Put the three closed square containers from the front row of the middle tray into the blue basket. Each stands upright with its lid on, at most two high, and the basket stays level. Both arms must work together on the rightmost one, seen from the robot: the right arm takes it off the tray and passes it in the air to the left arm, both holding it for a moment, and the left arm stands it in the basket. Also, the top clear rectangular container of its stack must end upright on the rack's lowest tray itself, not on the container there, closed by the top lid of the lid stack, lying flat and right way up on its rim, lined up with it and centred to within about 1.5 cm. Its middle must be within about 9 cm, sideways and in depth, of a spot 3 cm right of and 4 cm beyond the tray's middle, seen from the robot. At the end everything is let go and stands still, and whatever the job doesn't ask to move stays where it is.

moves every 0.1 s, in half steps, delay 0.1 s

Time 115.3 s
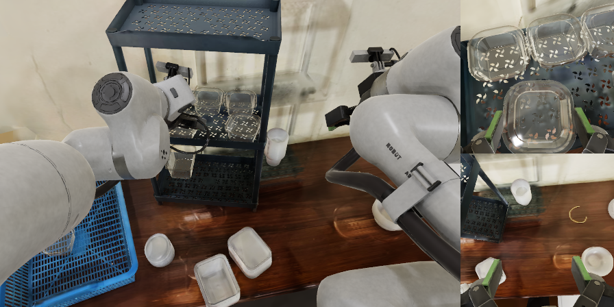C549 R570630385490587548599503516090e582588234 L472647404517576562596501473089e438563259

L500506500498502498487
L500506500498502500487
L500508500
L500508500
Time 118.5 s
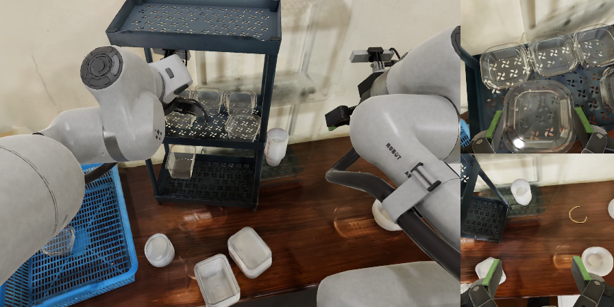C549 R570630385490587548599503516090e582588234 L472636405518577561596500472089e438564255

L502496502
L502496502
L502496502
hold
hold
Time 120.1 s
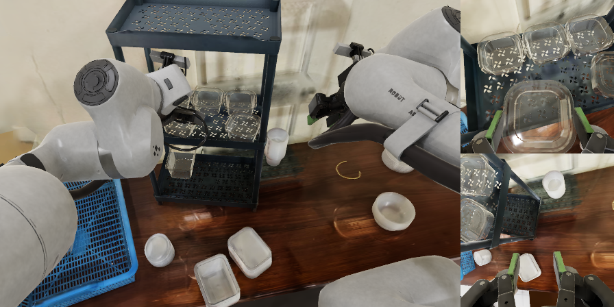C549 R553634391465588533594532514043e588576250 L472635395518576562596500472089e438566244

R425522530470496547479 L479496410
R432520525474494548489 L479496412498498500490
R436520522478494549500 L479496412498494500490
R441516519480494549500 L455502418500480500490
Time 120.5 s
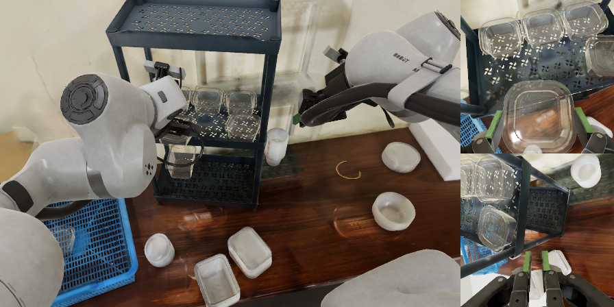C549 R543638396444580521583555508017e592570263 L471635385517576563596501472089e438570233

R445516518480494549500 L433506419500468500490
R461508513485494536500 L439508437500472500490
R465506511487496532500 L424512452501468504490
R465502511488496530500 L411518466501464504490
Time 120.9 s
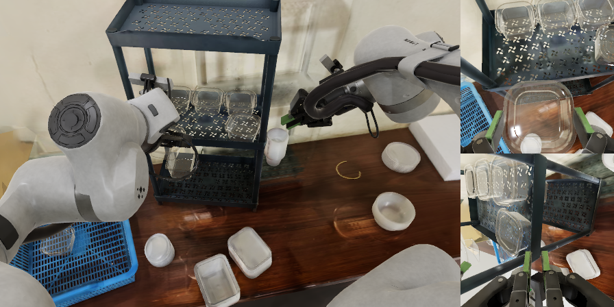C549 R536641397428568514569572503017e595568273 L464635377510576564599501483089e441577222

R465500511487496532500 L403522474501462506490
R467502512488496530500 L396528481501460506490
R471502513489496526500 L395532485500460508490
R473502513487496524500 L396534487500460508490
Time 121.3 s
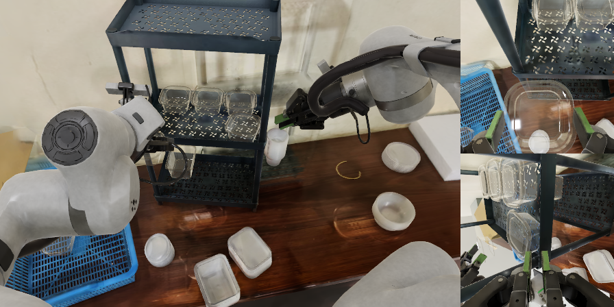C549 R533641398419558510559581500017e596567278 L454638376500575566600502499089e446582217

R480500510491496516500 L398536492500460508490
R486498509494498511500 L399538496501458506490
R490496508497498505500 L402538499501460506490
R491494504 L405542503501460506490
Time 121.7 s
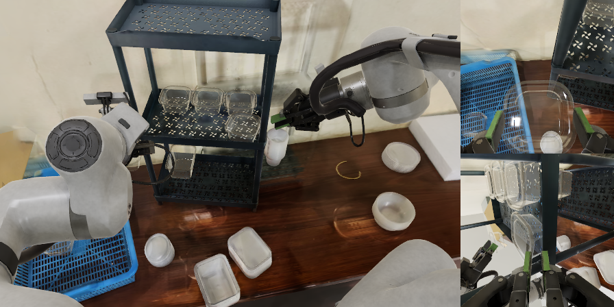C549 R530642400415552507552586496017e596566283 L438644376483576563598505520089e456586219

R491494502 L407546506501460506490
R491496502 L415548507501460506490
R494498501 L418554510501460504490
L420560512502460502490
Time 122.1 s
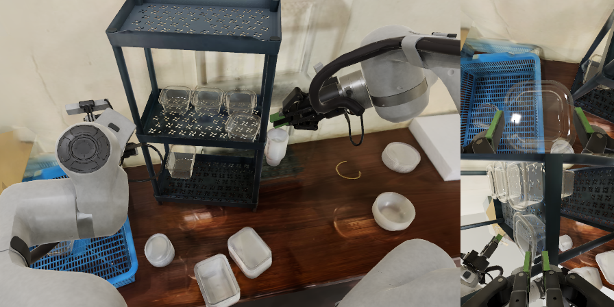C549 R529641400414551506551586496017e596565284 L425651377469575558592507540089e465587226

L430556512500466502490
L430562512500466500490
L434564513500464498490
L446554514500470498490e541500582
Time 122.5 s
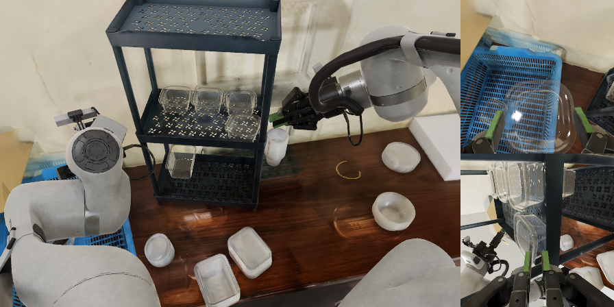C549 R529641400414550506550586496017e596565284 L416659378459575552584508554089e472587235

L448558516500470498490e537502589
L447560520501468496490
L460548518501474494490
L457554520504474493490
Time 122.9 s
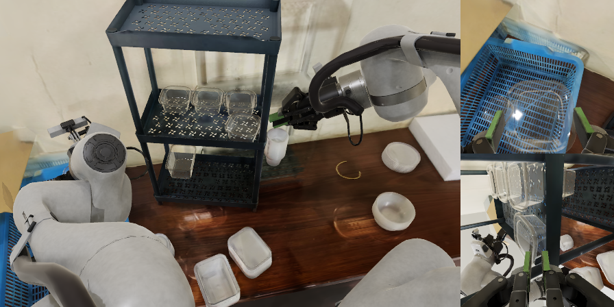C549 R529641400414550506550586496017e596565284 L406669379449574544573509568089e478587248

L457560522504472491490
L468548518504478493490
L464554519504478493490
L459558522506476491490
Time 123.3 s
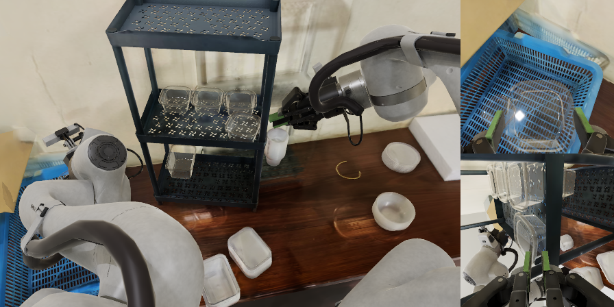C549 R529641400414550506550586496017e596565284 L400677380446575538565508576088e481587259

L453568521506472491490
L447574522506470489490
L447576522506472489490
L449576522506472489490
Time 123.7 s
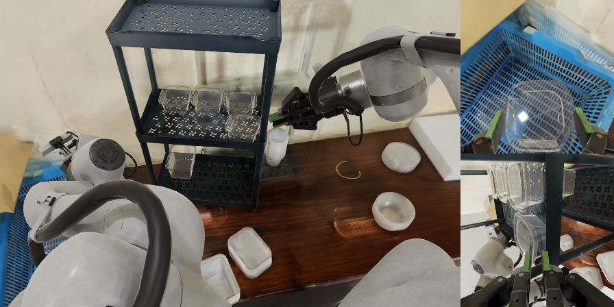C549 R529641400414550506550586496017e596565284 L392687382442576531553506584088e481588275

L455580522506472489490
L459582520506470491490
L472580517505476493490
L483576515505482495490
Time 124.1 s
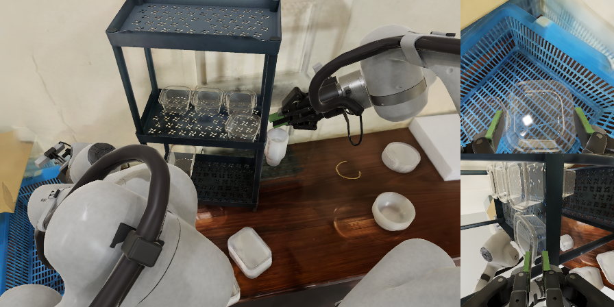C549 R529641400414550506550586496017e596565284 L385700383442578525542502591088e479590290

L487550512504488499490
L490544510504492501490
L490538510504494503490
L490538508504496503490
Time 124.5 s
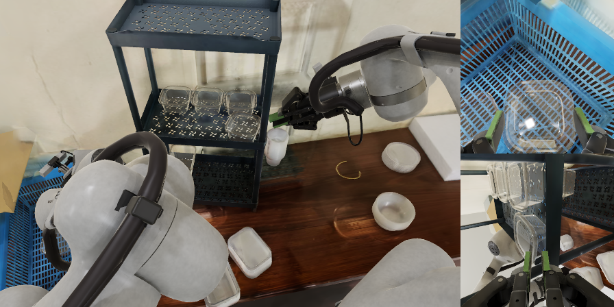C549 R529641400414550506550586496017e596565284 L385709384443579522537501593088e477593298

L486526507503496505490
L484522507503496505490
L484518507503496505490
L486520507
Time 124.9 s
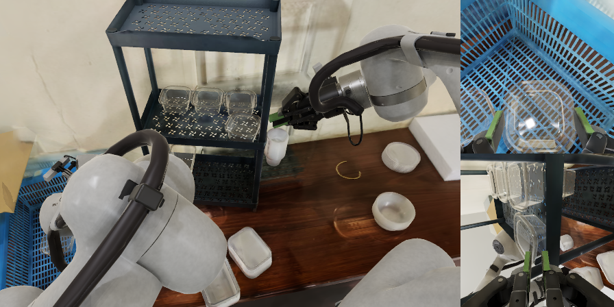C549 R529641400414550506550586496017e596565284 L385713384443579522537501593088e477595302

L486520507
L486520507
L484518507
L484516507
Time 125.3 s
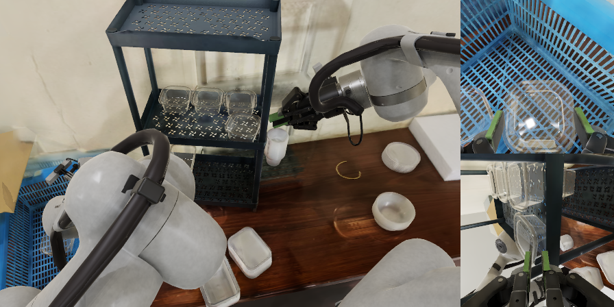C549 R529641400414550506550586496017e596565284 L386716384443579522537500593088e476596304

L484510507
L484506507
L486502507
L487500505
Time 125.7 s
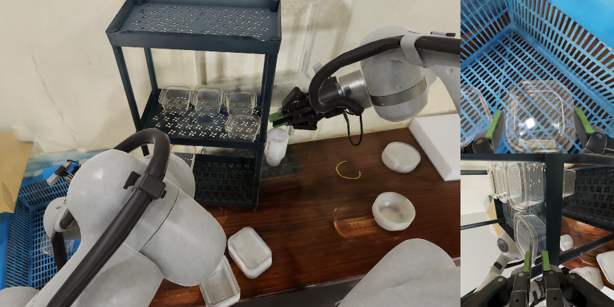C549 R529641400414550506550586496017e596565284 L385718384443579522537501593088e476597305

L487500505
L487500505
L487502505
L491502504
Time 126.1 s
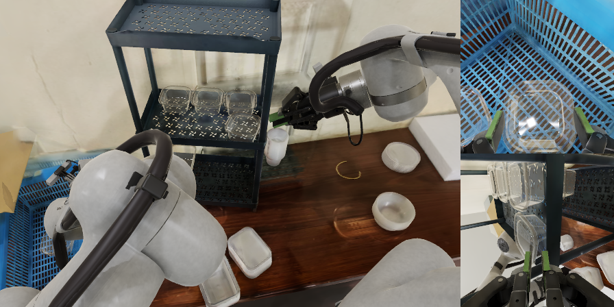C549 R529641400414550506550586496017e596565284 L385718384442578522535500594088e477598305

L493500503
hold
hold
hold
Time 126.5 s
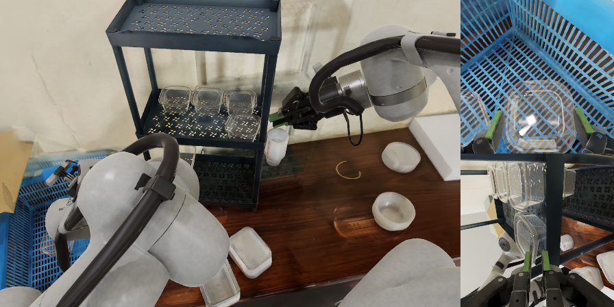C549 R529641400414550506550586496017e596565284 L383718385441577522535500594088e478600306

hold
hold
R492498500 L502506498
R482498500 L504516499
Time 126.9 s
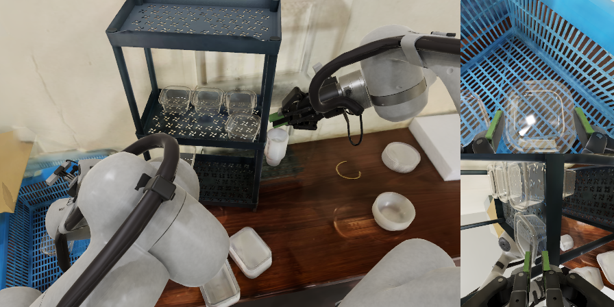C549 R529641400414550506550586496017e596565284 L383718385441577522535500594088e478600306

R471498500 L504524499
R465500503 L504528499
R464504505 L502520500
R465508509 L502512502
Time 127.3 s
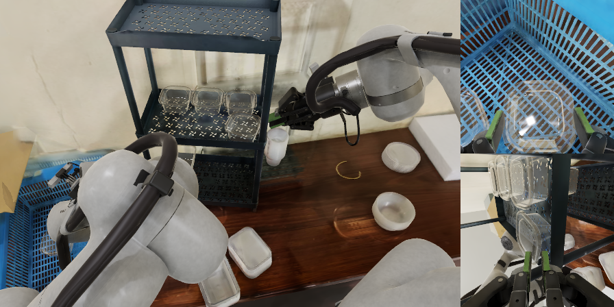C549 R526641399414550505550587497017e595565284 L384721385441578522536500593088e477600308

R467512512 L502506502502500500514
R467516512
R462516515
R456514516
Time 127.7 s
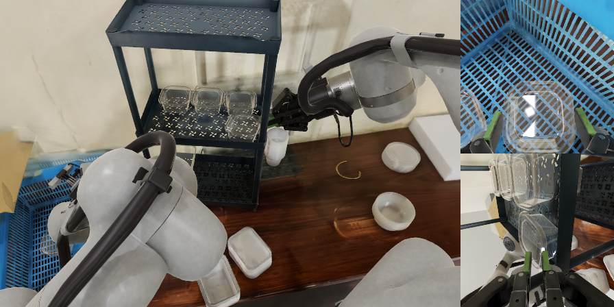C549 R523641399413549505549587497017e595565285 L384722385441578523536500593091e477601309

R449512518 L500480500
R447512518 L498458500
R460512516 L498458500
R468512518 L504452493
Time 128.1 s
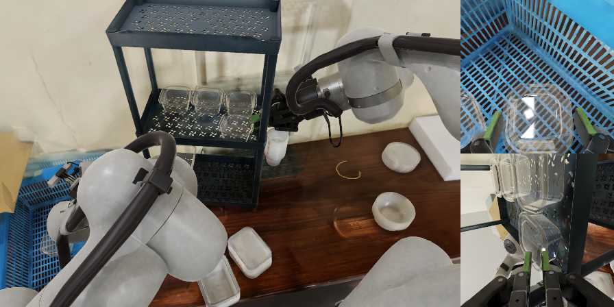C549 R517642399413549505549587497017e594565287 L383719386441577524536499593091e477600308

R472510519 L507456485
R474506519 L508458481495500497500
R474506519 L508462479493500496500
R476506520 L509470477493500495500
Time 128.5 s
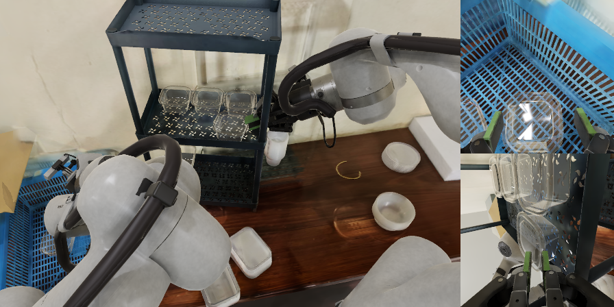C549 R514643399413549505549587496017e593564288 L383713388440576525536498593091e479599304

R480506518 L509480475493500495500
R478506520 L509492475493500495500
R476506520 L509498475493498495500
R471506521 L509502475493498495500
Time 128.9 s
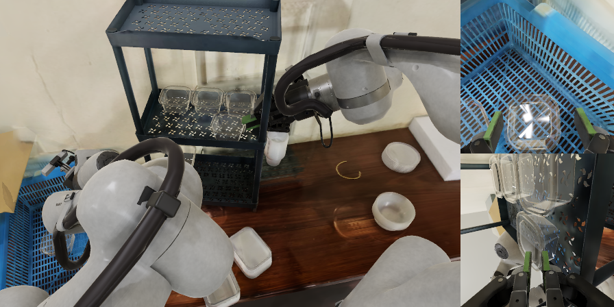C549 R512643399413549505549587496017e593564288 L383710388440576525536498593091e480598301

R469506522 L507500477493498495500
R473506521 L507500477495500495500
R479506522 L508500481495500495500
R484506521 L507502485
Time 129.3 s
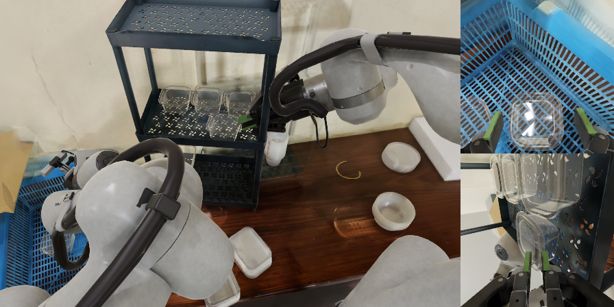C549 R509643399413549505549587496017e592564289 L383710386440577523536499593091e480597301

R488504520 L506502491
R488504520
R488504520
R489504516
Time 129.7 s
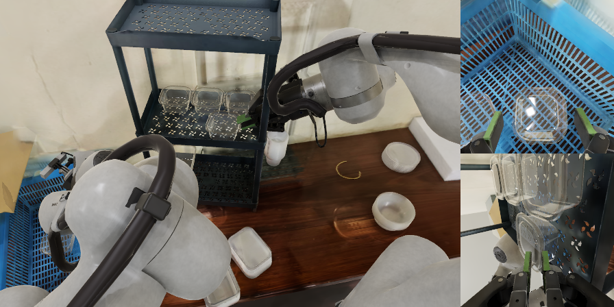C549 R509643400413549505549587496017e592564290 L384710384442578522536500593091e478595300

R491504513 L497500504
R496504507 L497498504
L497498504
L497498504
